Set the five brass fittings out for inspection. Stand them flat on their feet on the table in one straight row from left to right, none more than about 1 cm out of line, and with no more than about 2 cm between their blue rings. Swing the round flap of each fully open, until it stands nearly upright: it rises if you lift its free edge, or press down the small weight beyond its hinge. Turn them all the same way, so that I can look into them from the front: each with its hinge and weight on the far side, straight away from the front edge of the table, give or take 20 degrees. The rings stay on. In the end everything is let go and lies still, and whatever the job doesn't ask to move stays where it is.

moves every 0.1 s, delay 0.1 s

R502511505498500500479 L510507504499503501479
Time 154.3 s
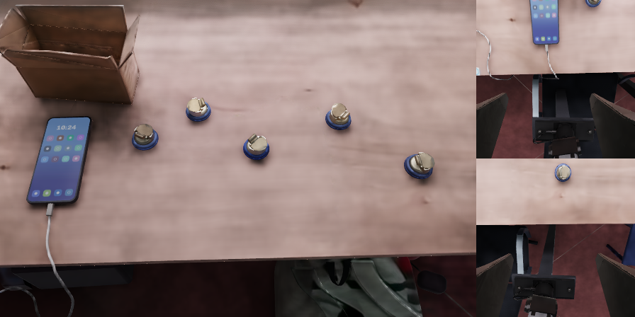C559 R570562308500588547600499501087 L432560309501586550600499501087

R503522511496500499479 L521515509498507503479
R504532516494500499488 L529521513497508503488
R506536517493500499500 L531521514498507503500
R506536516493500499500 L530522514497505502500
R506535516493500498500 L531524515497504502500
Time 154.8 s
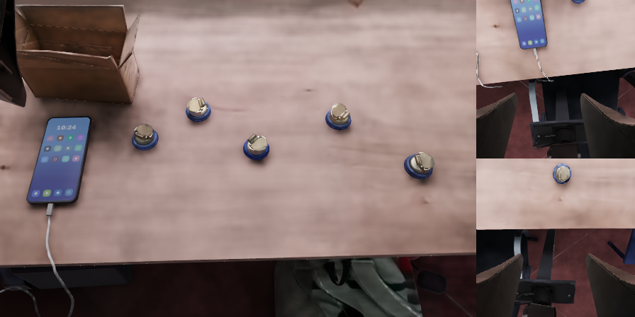C559 R571574314499591541600500501066 L444568313505589546599500488066

R506535516493500498500 L531524515497504502500
R506536517493500498500 L531524515497504502500
R505536517493499498500 L531523515497504502500
R505536516493499498500 L532524516497504502500
R504536516493499498500 L532524516498505502500
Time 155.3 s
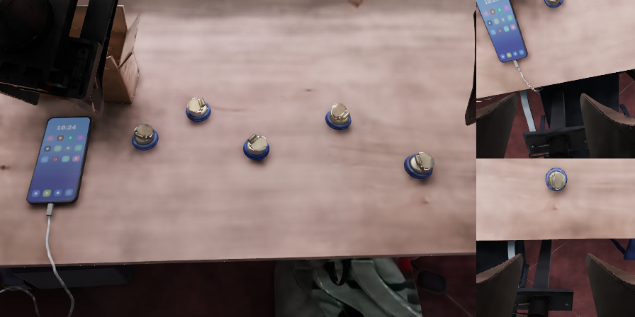C559 R574589321500595532600500500066 L458579319507591540598502479066

R504536516493499498500 L532525515498505502500
R504536517493498498500 L532524514497505502500
R504537517493498498500 L532524515497505502500
R505537517493498498500 L533524516498506502500
R505536517493498498500 L534521518499506501500
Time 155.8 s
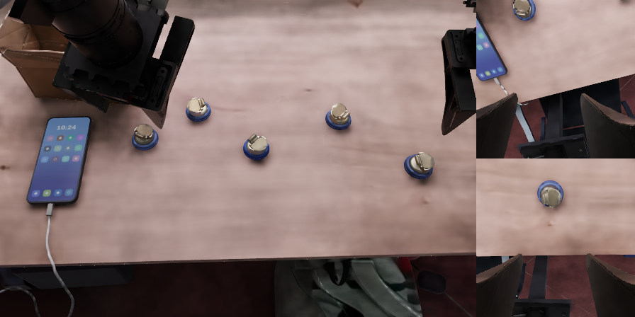C559 R576604328501598522600499500066 L472591324508594534595503470066

R505534519494498497500 L534519518500506500500
R504526520496498497500 L535517520501506500500
R504518521499498497500 L537513522502506499500
R504513521500498497500 L539512522502507499500
R503512516500498498500 L539513523502507499500
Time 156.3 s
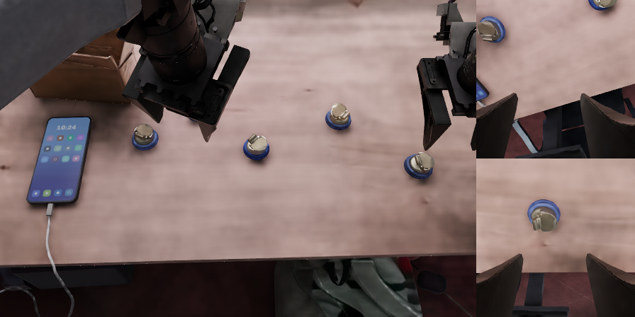C559 R578619332501599510600498501066 L486603329509596527592503460066

R502513511499498499500 L540514523501507498500
R501512508498498499500 L540515522501507498500
R501508508 L540515521501508497500
R501505508 L541515521501508497500
R501502508501499499500 L541514520501509497500
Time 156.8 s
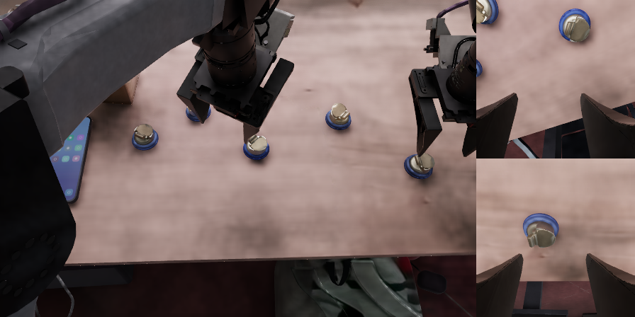C559 R578624333501600506600499501066 L499613336510597523588503453066

R501501507 L531508515502507497500
R501501507 L527506511501508497500
R501498507 L525503511501508497500
R501497508 L526504512502509497500
R501497508 L522505508501508497500
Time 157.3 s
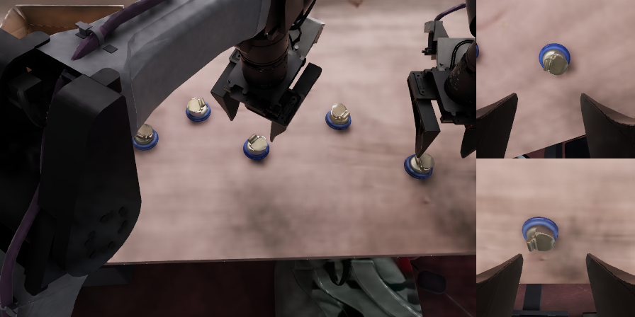C559 R578625333501600506600499501066 L507618340511597522585502448066

R501497507 L516505505500509498500
R500498505 L512504504500510498500
R500499503 L509504503500510498500
R499499502 L509504503499510499500
L509505502499510499500
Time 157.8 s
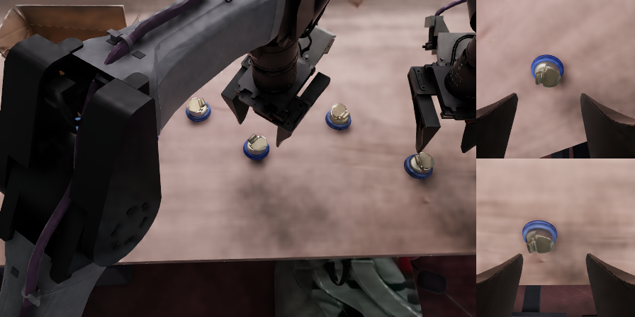C559 R578624335502600507600498502066 L509622340512598518580501440066

L509507503499509499500
L508505503500509498500
L509501503500507497500
L509499503501506497500
L509498503501504497500
